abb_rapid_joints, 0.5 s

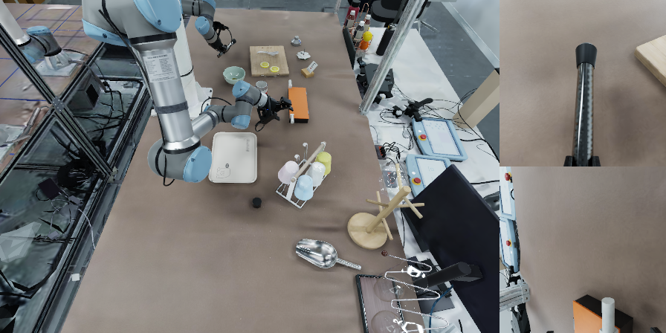R joints 26 -69 94 -44 67 -207, 542 -170 104, 72 24 -65, -67 0 -74, 87. L joints 6 -85 -131 -64 -74 193, 143 446 65, 24 54 -81, 91 -41 0, 21. Camera 413 -1138 1000, -3 58 -81, 100 6 0
T_ROB_R: MoveAbsJ [26.0,-69.3,94.3,-44.4,67.3,-206.7], vmax, fine, tool0;
T_ROB_R: g_MoveTo 87.0;
T_ROB_L: MoveAbsJ [6.5,-85.1,-130.8,-64.4,-74.3,192.8], vmax, fine, tool0;
T_ROB_L: g_MoveTo 21.4;

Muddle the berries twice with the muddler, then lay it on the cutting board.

T_ROB_R: MoveAbsJ [24.9,-69.4,94.3,-42.2,67.0,-203.4], vmax, fine, tool0;
T_ROB_R: g_MoveTo 87.3;
T_ROB_L: MoveAbsJ [6.6,-84.9,-131.6,-63.8,-74.2,192.7], vmax, fine, tool0;
T_ROB_L: g_MoveTo 0.0;
